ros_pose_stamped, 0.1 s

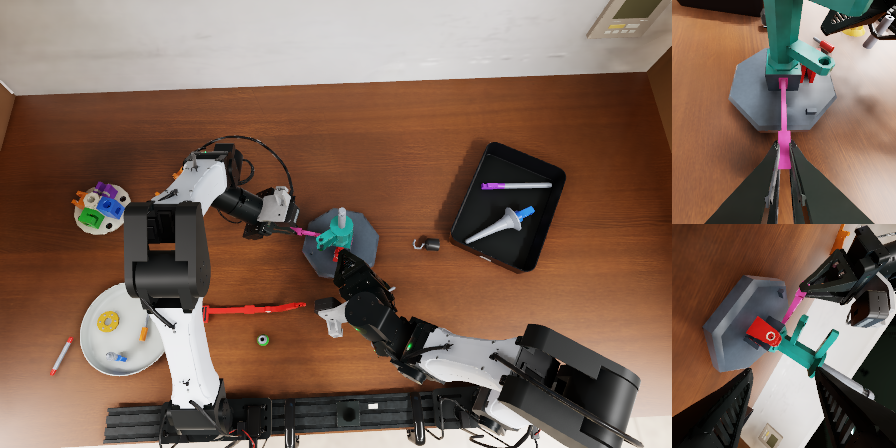R 267 -13 91, 86 27 -43, 26 50 83, 64. L 361 108 41, -20 -72 -66, -97 25 2, 10. Camera 30 31 903, 37 -2 -93, -5 -100 0
right_pose: {position: {x: 0.2673, y: -0.0133, z: 0.0912}, orientation: {x: 0.353, y: 0.769, z: 0.355, w: 0.398}}
right_gripper: {position: 0.0636}
left_pose: {position: {x: 0.3611, y: 0.1077, z: 0.0406}, orientation: {x: 0.561, y: -0.719, z: 0.245, w: 0.330}}
left_gripper: {position: 0.0102}

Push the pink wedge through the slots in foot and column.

right_pose: {position: {x: 0.2673, y: -0.0134, z: 0.0912}, orientation: {x: 0.353, y: 0.769, z: 0.355, w: 0.398}}
right_gripper: {position: 0.0640}
left_pose: {position: {x: 0.3580, y: 0.1041, z: 0.0397}, orientation: {x: 0.563, y: -0.718, z: 0.243, w: 0.330}}
left_gripper: {position: 0.0000}
